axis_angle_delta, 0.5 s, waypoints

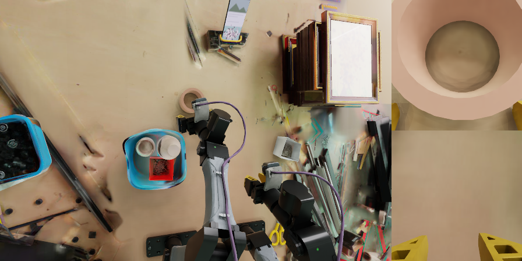R 271 -123 155, 40 2 -91, 7 -100 1, 38. L 500 59 16, 56 16 -81, 21 -98 -4, 92. Camera 442 216 723, -1 -23 -97, -2 -97 23

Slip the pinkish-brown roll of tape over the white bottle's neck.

right position: 0.0 0.0 0.0; gripper: 3.7
left position: 4.1 0.4 1.4; rotation: -0.33 -0.90 -0.30 3.5; gripper: 8.9
